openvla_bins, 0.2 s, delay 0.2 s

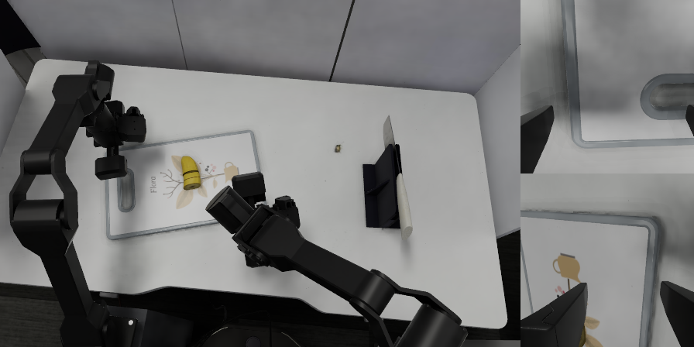R -19 79 850, -9 -18 98, 16 97 20, 47. L -330 -45 933, 0 43 90, 18 89 -43, 86. Camera 896, 1 -38 -92

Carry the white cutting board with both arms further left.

128 128 127 128 128 128 138 128 126 125 128 128 128 255
